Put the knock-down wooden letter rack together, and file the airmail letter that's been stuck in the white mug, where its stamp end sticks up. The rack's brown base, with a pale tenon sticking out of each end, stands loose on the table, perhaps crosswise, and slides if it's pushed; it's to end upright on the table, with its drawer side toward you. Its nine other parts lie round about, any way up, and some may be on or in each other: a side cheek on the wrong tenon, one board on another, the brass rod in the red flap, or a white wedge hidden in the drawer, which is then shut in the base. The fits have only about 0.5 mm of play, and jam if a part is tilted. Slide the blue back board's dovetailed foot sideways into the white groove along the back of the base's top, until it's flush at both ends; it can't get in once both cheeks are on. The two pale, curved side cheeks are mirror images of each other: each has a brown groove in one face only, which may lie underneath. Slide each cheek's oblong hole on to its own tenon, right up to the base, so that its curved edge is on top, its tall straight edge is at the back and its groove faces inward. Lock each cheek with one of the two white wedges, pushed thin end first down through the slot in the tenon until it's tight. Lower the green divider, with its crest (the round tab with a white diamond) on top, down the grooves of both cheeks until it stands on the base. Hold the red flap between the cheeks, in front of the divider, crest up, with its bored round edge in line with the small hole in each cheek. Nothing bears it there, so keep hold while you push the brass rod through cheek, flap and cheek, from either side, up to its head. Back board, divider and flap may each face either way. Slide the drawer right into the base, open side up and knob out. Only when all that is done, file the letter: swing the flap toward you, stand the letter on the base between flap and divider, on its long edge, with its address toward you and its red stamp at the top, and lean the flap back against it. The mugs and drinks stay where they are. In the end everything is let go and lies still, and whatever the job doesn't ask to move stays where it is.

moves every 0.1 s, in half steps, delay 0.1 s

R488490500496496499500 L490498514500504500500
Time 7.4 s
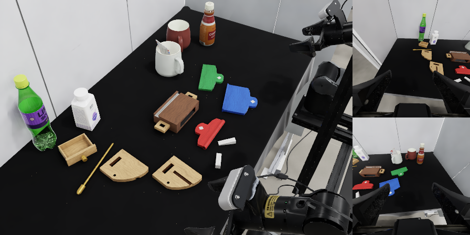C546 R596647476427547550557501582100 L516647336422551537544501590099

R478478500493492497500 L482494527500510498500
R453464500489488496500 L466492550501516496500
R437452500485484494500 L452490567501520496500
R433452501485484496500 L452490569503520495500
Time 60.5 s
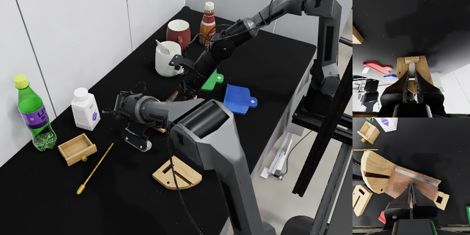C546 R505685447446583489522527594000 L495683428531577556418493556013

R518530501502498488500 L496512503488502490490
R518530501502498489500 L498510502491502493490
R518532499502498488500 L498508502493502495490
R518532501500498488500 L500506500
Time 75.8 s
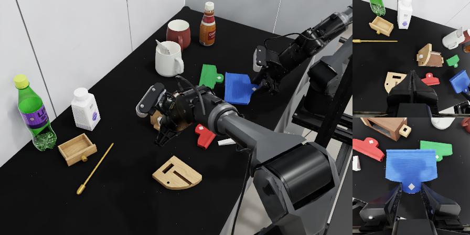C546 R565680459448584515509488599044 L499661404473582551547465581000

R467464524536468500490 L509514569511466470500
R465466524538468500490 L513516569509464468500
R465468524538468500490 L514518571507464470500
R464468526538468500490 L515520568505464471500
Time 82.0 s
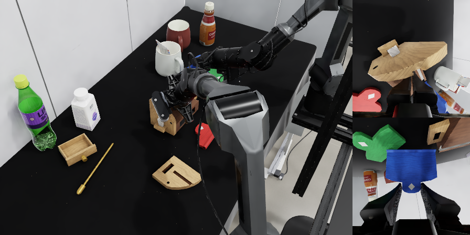C546 R523667477435549558428484433043 L503686443475584548460446574000

R498506490 L506528489491500497500
R501508494497502496490 L506528489491500497500
R502506498 L506528489491500495500
R502506498 L506528489491500495500
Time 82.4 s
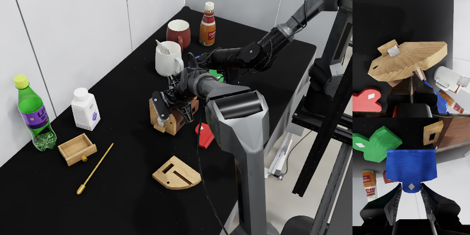C546 R522667476435550558428483433044 L503686443475584548460446574000

R501506496 L506526489491500497500
R499506496 L506526489493500497500
R497504494 L506526489493500497500
R497502492 L506528489493500497500
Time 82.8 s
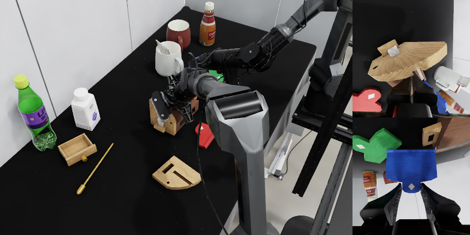C546 R522668475435550558427483433044 L503686443475584548460446574000

R497504492 L506528489491500495500
R499504494 L506528489491500497500
R501506494 L506528489491500497500
R503510493 L506526489493500497500
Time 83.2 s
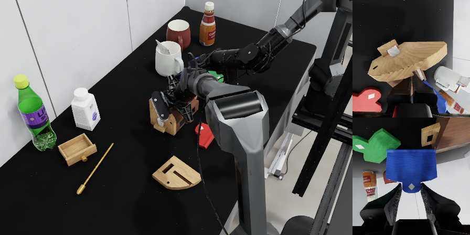C546 R522668475436550558427484434044 L503686443475584548460446574000

R505512491 L506528489491500495500
R506514489 L506528489491500495500
R506514489 L506528489491500497500
R504514489 L506526489493500497500
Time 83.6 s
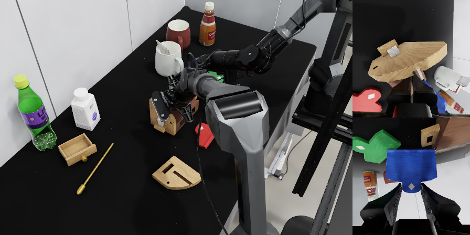C546 R522668474436549559427484434044 L503686443475584548460446574000

R504512489 L506526489493500497500
R505512491 L506528489491500497500
R503512491 L506528489491500497500
R503512491 L506528489491500495500
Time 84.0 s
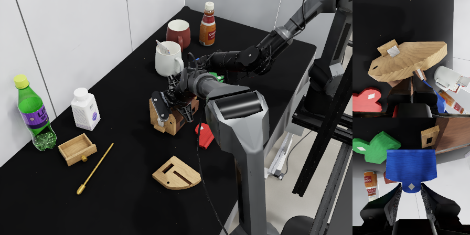C546 R522668474436549559426484434044 L503686443475584548460446574000

R503510491 L506526489491500495500
R503508495 L506526489491500497500
R501508496 L506526489493500497500
R501508496 L507526491493498497500
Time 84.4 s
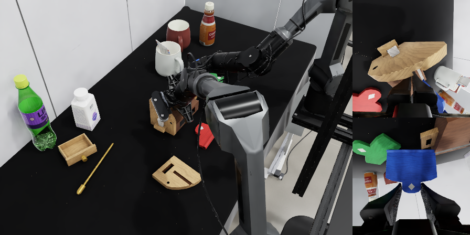C546 R522669474436550559426483435044 L503686443475584548461446574000

R501506496 L506528489493498497500
R501506496 L506528489491500497500
R501506496 L508528489491500497500
R501506496 L508528489491500497500
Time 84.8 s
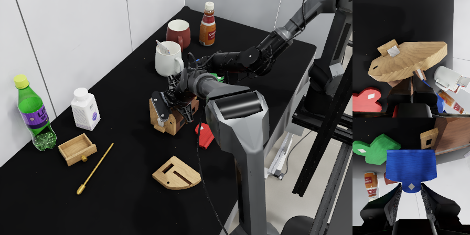C546 R522669474436550559426483434044 L503686443475584548460446574000

R501504496 L506528489491500497500
R501504496 L508528489491500497500
L508528489491500497500
L508528489491500495500
R498500500502498498507 L506528489491500495500
R496500501 L506528487491500497500
R492496501506494497500 L506526489493500497500
R488492502506490497500 L506526489493500497500
R486490500507488495500 L506528489491500495500
